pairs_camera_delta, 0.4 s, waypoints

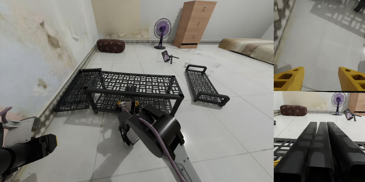R -56 78 604, 8 -68 73, 100 3 -7, 93. L -345 198 324, -25 28 93, 92 -25 32, 47. Camera 547, 3 -76 -65

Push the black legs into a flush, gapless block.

R: position x=+5 y=-9 z=-25 rotation rx=-0.2 ry=-1.3 rz=+2.3 grip=+1 | L: position x=+0 y=+0 z=+0 rotation rx=+0.0 ry=+0.0 rz=-0.1 grip=-1
